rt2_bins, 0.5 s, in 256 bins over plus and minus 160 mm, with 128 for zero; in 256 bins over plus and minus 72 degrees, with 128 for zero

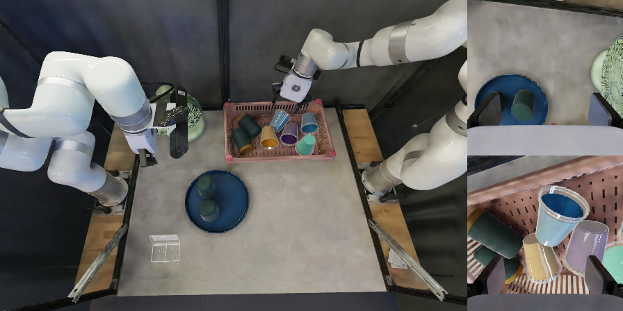R 289 -168 138, -25 28 -93, -29 -93 -20, 84. L 22 280 328, 7 11 -99, 99 8 8, 89. Camera -278 56 883, 43 -1 -90, -4 -100 -1

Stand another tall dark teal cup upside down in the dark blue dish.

0 52 214 111 131 127 179 17 128 128 128 128 128 128 0
